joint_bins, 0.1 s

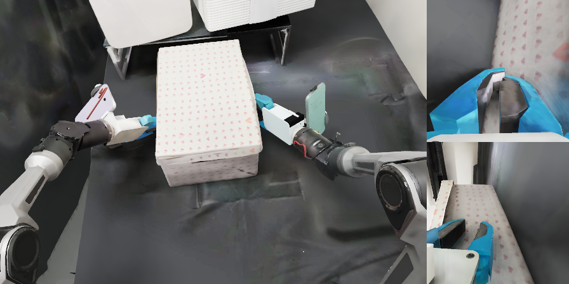R joints 5 109 -45 -29 -41 -121, 527 -136 82, 86 37 -37, -31 -20 -93, 29. L joints 3 107 -74 -53 33 153, 523 145 41, 63 -47 -61, 13 -72 68, 0. Camera 4 -20 699, 55 1 -83, -7 -100 -7

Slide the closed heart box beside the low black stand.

141 131 121 145 134 119 61 139 129 126 126 135 134 0
